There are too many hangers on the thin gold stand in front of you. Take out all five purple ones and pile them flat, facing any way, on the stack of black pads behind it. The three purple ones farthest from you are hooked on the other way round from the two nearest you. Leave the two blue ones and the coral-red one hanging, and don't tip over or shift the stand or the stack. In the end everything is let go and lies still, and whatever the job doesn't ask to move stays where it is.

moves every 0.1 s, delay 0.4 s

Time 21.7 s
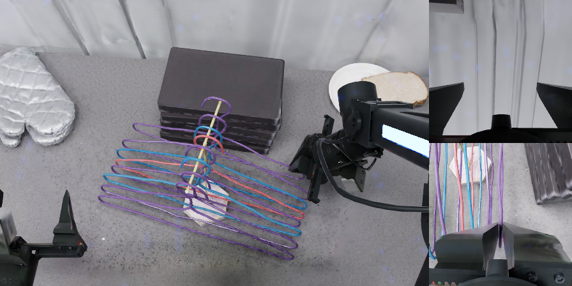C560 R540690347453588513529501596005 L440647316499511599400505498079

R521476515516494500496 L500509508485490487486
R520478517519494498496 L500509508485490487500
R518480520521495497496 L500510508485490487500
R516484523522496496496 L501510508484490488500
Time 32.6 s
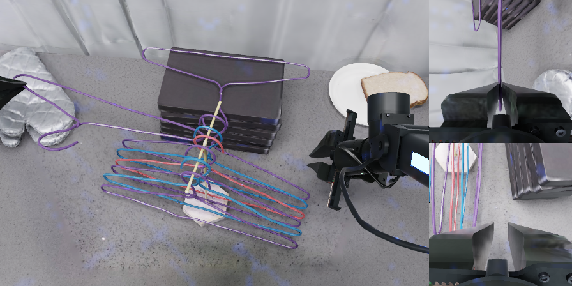C560 R548684345457585529526481595017 L415671384562551560482583448004

R495510494493501501500 L525495521513495498497
R498503497497501500500 L527496521513495498497
L530498521513494498497
L531499521513494497497
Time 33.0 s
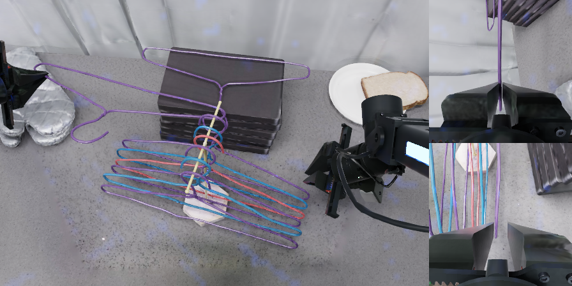C560 R546690340453587515528498596017 L424671390560541568488590457004

R500501498 L521499515510496498497
R500501498 L521499513510496498497
R501501498 L525500514511495498497
R501501498 L531502514512495498497
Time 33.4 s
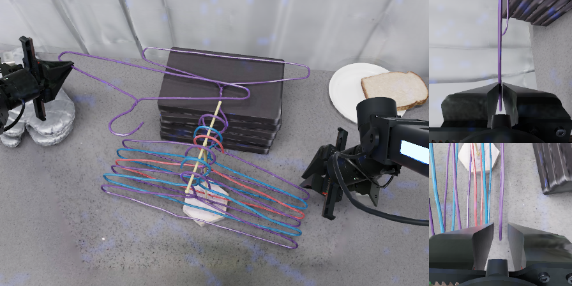C560 R545690340453587514528500596017 L435672398556531577492594468004

L536502512512496497497
L535501511512495497497
L528501510511494498497
L525500507510496498497
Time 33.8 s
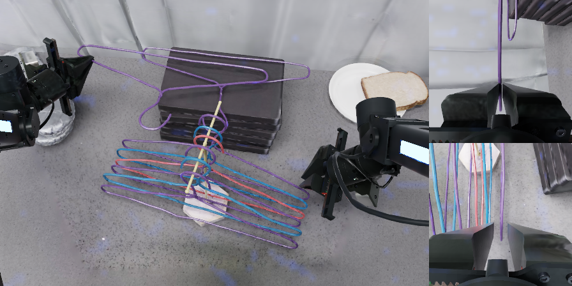C560 R545690340453587514529501596017 L445674402553522582496597477004

L521500504509497498497
L517502503508497498497
L512500502506498499497
L508500500505498499497
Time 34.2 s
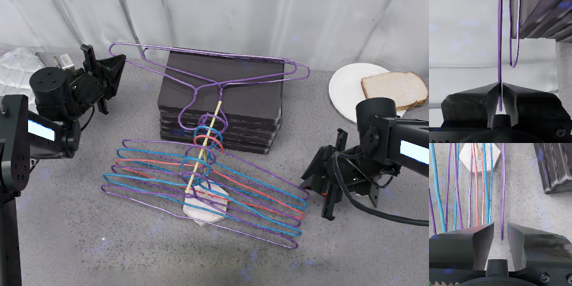C560 R545690339453587513529501596017 L458676406549512586499599487004

L506501500505499499497
L506503499505499499497
L506503499504499499497
L505500499504499500497
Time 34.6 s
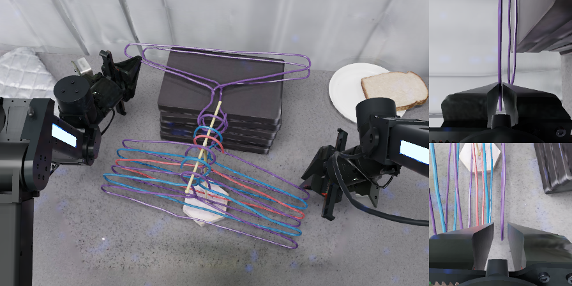C560 R545691339453587513529501596017 L464678406547507588500600491004

L503501499504500500497
L501503500504500500497
L501504499503500500497
hold
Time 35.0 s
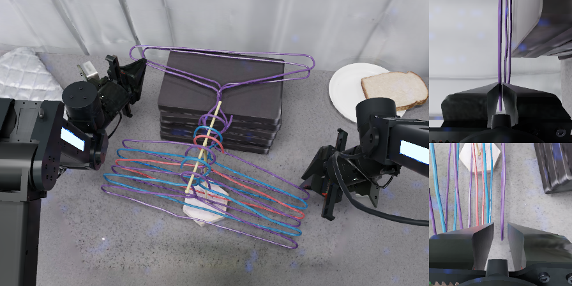C560 R545691339453587513529501596017 L467680406547506588501600493004

hold
hold
hold
hold
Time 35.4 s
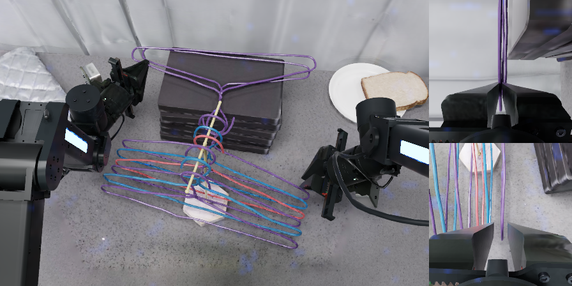C560 R545691339453587513529501596017 L467681406547504588501600494004

hold
hold
hold
hold
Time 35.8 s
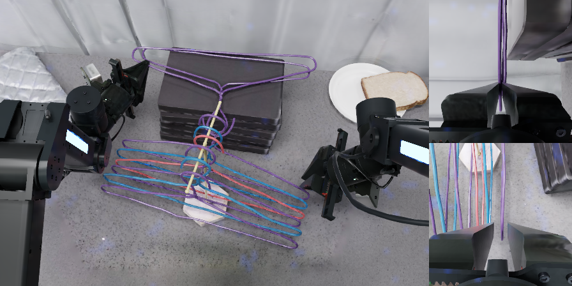C560 R545691339453587513529501596017 L467682406547503588501600496004

R496508501 L500500500501500500532
R492515503 L500500500500500500532
R490517504 L500499501500500500522
R491515505
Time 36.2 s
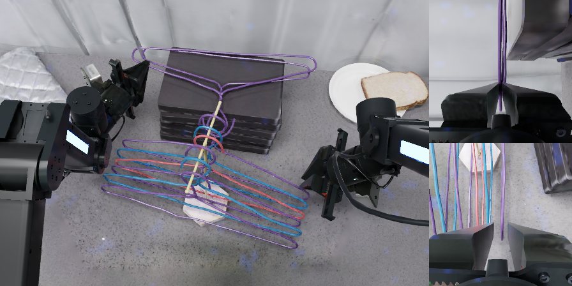C560 R545691339453587513529501596017 L467682406547503588501600496004

R494511504 L496500497
R495508503 L493500494
R497503502500500500483 L490498491
R498501501500500500483 L489495490
